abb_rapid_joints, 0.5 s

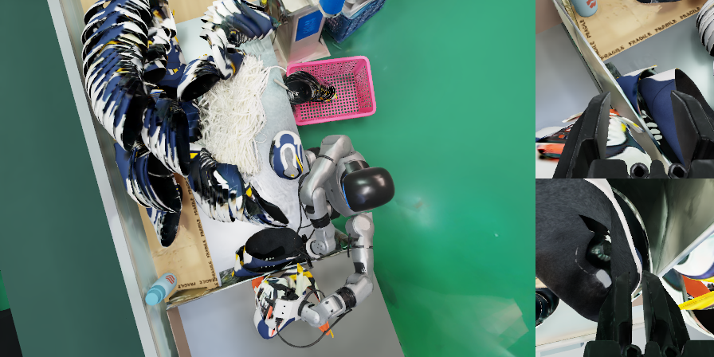R joints -127 17 93 23 0 22 59, 235 202 128, 59 23 -77, -12 97 20, 8. L joints -107 89 -73 23 -66 58 -52, 353 255 281, 71 -42 -56, -50 -86 1, 44. Camera 263 -59 1322, -1 -4 -100, -96 28 0
T_ROB_R: MoveAbsJ [-126.5,16.5,93.0,22.9,0.4,22.5,58.6], vmax, fine, tool0;
T_ROB_R: g_MoveTo 8.1;
T_ROB_L: MoveAbsJ [-106.8,88.9,-73.1,23.3,-65.7,57.5,-51.8], vmax, fine, tool0;
T_ROB_L: g_MoveTo 43.8;

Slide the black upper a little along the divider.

T_ROB_R: MoveAbsJ [-126.1,20.3,95.1,31.1,0.0,15.3,59.3], vmax, fine, tool0;
T_ROB_R: g_MoveTo 0.0;
T_ROB_L: g_MoveTo 43.6;
